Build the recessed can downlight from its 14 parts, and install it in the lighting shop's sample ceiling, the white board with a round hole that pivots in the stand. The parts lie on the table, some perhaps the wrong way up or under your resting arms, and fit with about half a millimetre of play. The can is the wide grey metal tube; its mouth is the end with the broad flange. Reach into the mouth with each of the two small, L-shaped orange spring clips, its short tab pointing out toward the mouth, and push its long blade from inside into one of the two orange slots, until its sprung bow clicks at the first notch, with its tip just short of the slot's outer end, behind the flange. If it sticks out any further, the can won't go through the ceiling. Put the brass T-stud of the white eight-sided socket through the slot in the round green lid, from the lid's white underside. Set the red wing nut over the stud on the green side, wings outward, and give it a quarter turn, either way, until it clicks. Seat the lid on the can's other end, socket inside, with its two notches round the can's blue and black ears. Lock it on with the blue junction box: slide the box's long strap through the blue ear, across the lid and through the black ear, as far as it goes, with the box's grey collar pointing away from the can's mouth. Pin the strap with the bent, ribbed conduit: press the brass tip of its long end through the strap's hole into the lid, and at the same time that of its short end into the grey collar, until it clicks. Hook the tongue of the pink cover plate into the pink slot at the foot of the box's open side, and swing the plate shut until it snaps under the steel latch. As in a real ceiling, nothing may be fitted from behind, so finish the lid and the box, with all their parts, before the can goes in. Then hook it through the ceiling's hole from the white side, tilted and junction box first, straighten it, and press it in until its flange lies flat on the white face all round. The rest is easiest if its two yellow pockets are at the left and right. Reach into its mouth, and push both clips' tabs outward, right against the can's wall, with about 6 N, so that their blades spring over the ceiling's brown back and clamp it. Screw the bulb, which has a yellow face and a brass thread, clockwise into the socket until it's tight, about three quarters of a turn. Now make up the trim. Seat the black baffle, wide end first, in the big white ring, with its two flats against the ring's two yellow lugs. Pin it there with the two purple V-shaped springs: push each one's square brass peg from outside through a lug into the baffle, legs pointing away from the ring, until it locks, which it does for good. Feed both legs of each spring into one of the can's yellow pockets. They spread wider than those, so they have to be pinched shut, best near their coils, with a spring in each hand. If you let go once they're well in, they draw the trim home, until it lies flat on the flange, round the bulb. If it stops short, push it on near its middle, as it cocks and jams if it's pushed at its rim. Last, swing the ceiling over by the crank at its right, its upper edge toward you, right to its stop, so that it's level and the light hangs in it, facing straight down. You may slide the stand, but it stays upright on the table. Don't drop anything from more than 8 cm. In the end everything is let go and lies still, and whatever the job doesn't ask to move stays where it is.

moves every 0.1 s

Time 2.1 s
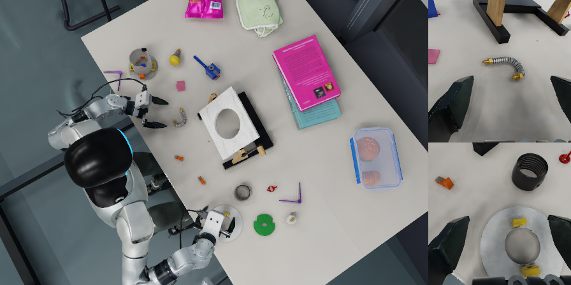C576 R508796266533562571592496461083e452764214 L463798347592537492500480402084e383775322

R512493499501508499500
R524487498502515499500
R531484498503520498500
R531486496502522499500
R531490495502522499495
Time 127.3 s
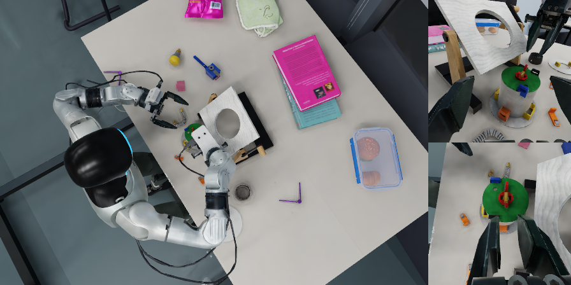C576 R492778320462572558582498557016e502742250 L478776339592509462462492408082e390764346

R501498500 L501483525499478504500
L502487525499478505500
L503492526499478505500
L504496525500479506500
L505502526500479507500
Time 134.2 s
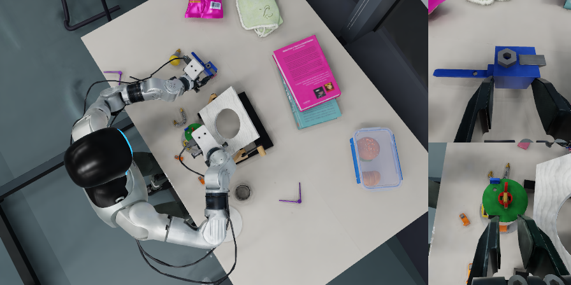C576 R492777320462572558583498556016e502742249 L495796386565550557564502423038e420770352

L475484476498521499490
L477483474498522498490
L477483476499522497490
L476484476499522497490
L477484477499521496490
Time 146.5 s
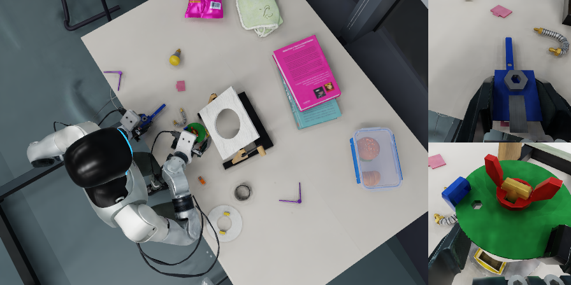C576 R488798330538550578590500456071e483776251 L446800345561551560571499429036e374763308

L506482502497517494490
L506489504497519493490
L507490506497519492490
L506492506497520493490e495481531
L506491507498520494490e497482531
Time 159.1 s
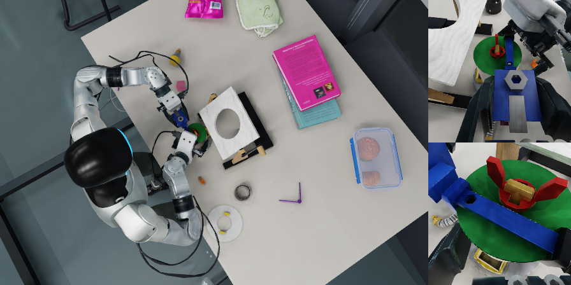C576 R489798330539549578590500455071e484775250 L478782334548555431418501443036e409754360

L504502492499502500490
L504502492
L502502493
R498500500 L501501495
R498500500 L501501495
L501501495
L501501495
L501501495
L501501495
L501501495
L501501495
L501501495
L501501495
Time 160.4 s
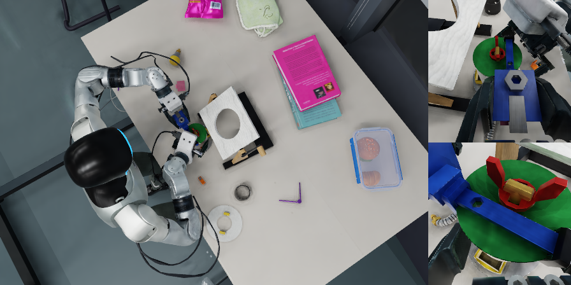C576 R489798330539549578589499455071e484775250 L479783333547555431417501444036e410754360

L501501495
L501501495499501499514
L501501496499501499512
L501500496499501499508
R506500499500503499490 L501499498
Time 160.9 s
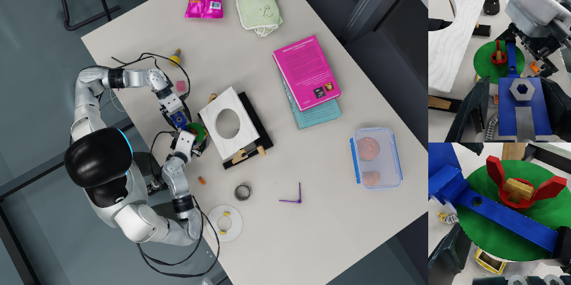C576 R487798330536550579591500458071e483775251 L479783332547554430417500444047e410755360

R506500499500503499490
R505500499
R504500499 L496493507
R504500499 L491488514
R503500500 L488484519
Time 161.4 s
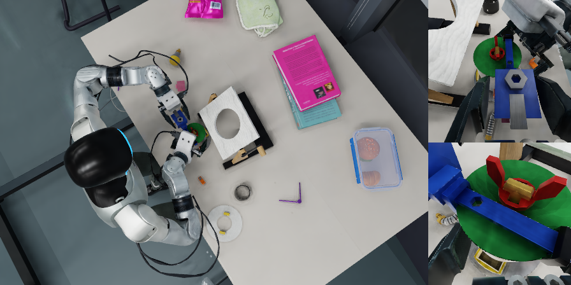C576 R488798330538550578590500456071e483776251 L477782335546555431416501445047e409753360

L488482520
L493487513
L498492507
L500496502
L500497502
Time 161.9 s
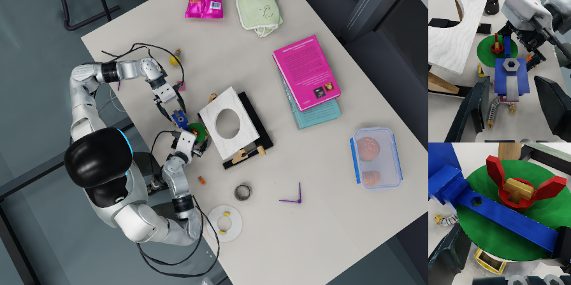C576 R488798330538550578590500456071e483776251 L475778339547555430416501445047e407750360

L500497502
L500498502
L500499502
hold
hold
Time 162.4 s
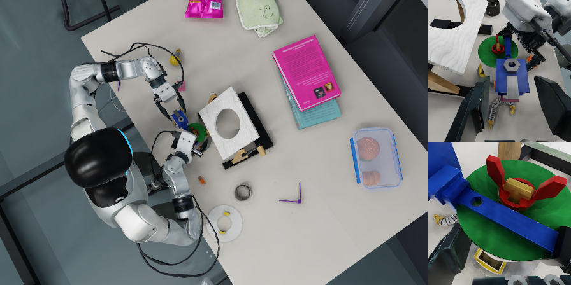C576 R488798330538550578590500456071e483775251 L475778339547554430417501445047e407750360

hold
L498486504
L495471507
L494463509
R498493500500497500490 L489471515
R496486500500494500490 L484480523
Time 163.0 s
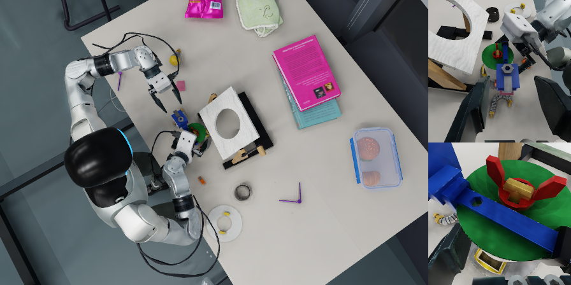C576 R488798330537551578590499457071e484775251 L471767344546554430417501445047e405744361

R489481500501487500490 L491491520506501504500
R485479502502482500490 L500497510513503508500
R482483501502478500490 L502504504512502508500
R481484502502477501490 L499509502506500507500
R481486502502477501490 L498508501501499504500
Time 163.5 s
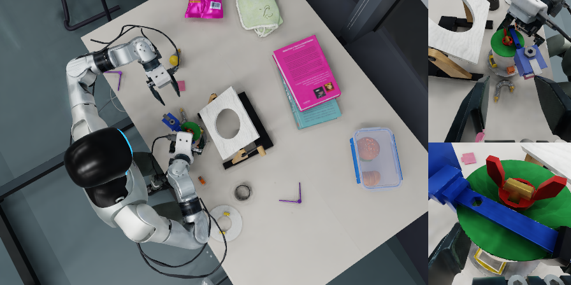C576 R483792329515551585599498484071e491768248 L470765347542564435415502447047e407741361

R480487502502477501490 L499504501e499493500
R482489501501477500490 L500503501e499493500
R482490501502477500490 L500502500
R483492501502478500490 L500502500
R484494501502478500490
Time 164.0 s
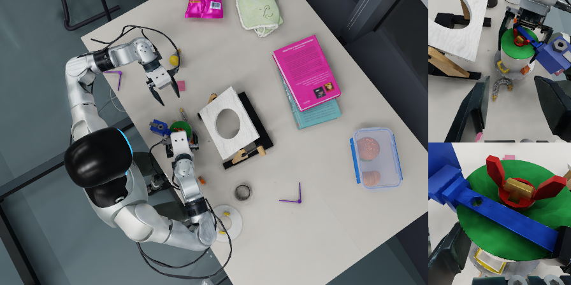C576 R475789329484552584598500519071e495762248 L470766347540565435415500447047e407739361

R486494501502478499490
R486495501502478499490
R486497500502478500490
R486498500501478500490
R486500500502478500490 L503504501507502504500
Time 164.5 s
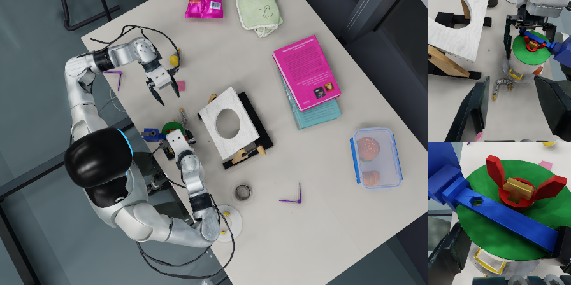C576 R468790328457552573586500551071e497759250 L470765347540565436415501447047e408739361

R485500501502478500490e500503512 L505508501514504508500e514494503
R486502500502478499490 L505516503519504512500e519494504
R487502501502478499490 L502523502519504515500
R488503500502478499490 L502528503518503515506
R488506499502478499490 L503528504519503514506
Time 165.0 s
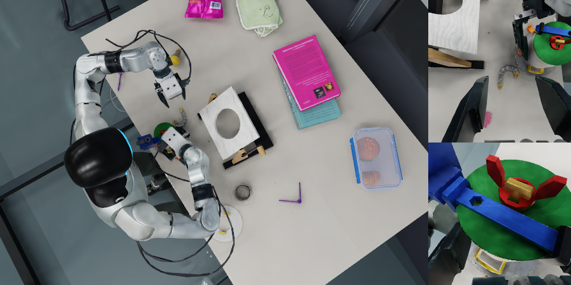C576 R461792328435552555564500577071e497760257 L474771347525584453411501454051e416737363

R487508499502478500490 L503531505520504514500
R489511500502479500490 L504532505521504514500
R494510500501486500490 L504534505520504513500e526497498
R499507500502493499490 L503532505519503511500e523495497
R501503500 L501527505514502509500
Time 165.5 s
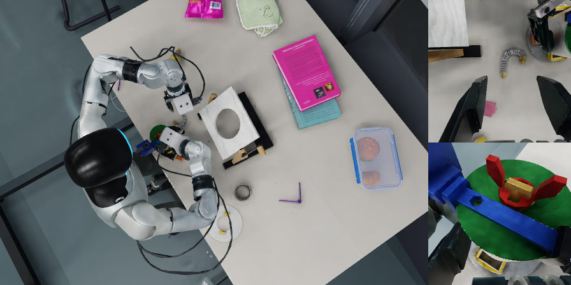C576 R457798327425553539546499589071e495762264 L476784348506597476409496459053e427737362

R500500501 L500523504511502507500
R499499501 L502517504509502505500
R499500501 L504514504509502503500
L504511504508501502500
R500501501 L504509504507501501500e509494497
